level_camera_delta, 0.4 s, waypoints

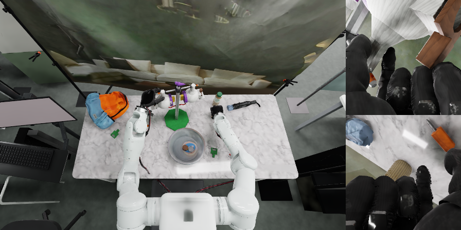R 331 1260 605, 0 100 0, -18 0 -98, 30, tips -26 -145 182, -20 -176 177, -14 -128 91, -2 -131 77, 6 -133 70. L -60 896 560, 96 18 23, -23 -4 97, 21, tips -30 147 195, -13 165 189, -29 126 96, -17 127 82, -2 122 75. Camera 1313, 0 90 43, 100 0 0

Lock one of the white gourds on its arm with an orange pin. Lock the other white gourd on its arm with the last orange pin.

R500500500500500500502t500500500i500500500r500500500 L500500500500500500521t491492503i491514507
